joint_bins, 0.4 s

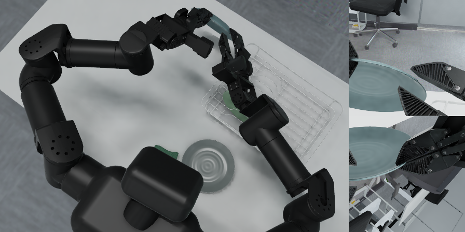R joints -64 -30 79 -96 -31 19 -13, 615 110 254, 72 67 -19, 63 -51 59, 25. L joints -71 57 -72 -122 -7 56 -35, 617 199 280, 79 -17 -59, -61 -5 -79, 3. Camera 26 -74 1433, 22 15 -96, 56 -83 0

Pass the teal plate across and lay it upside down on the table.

129 116 127 110 125 133 124 62 144 122 118 121 109 170 155 0
